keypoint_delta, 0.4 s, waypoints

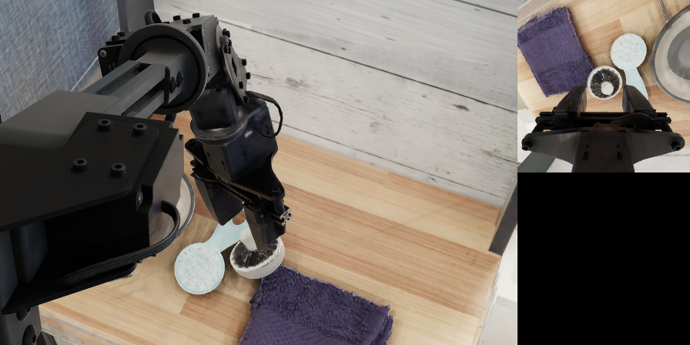R -10 538 355, 20 96 -19, -68 28 68, 42. Camera 599, 0 80 59, 100 0 0

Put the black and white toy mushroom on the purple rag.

R497511500507496495500501500
